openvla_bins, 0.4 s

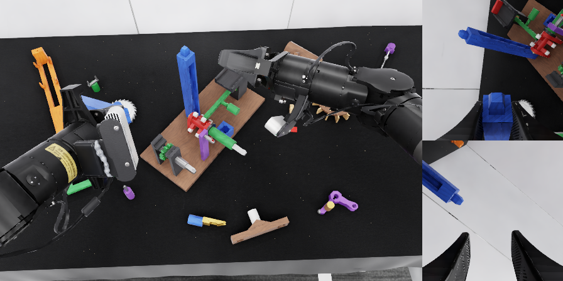R 35 -120 534, -87 -32 37, -42 9 -90, 34. L -139 -31 519, 29 -44 85, 16 90 41, 23. Camera 704, -2 -47 -88

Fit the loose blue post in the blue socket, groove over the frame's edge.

128 128 128 128 128 128 87 145 123 126 154 106 175 0
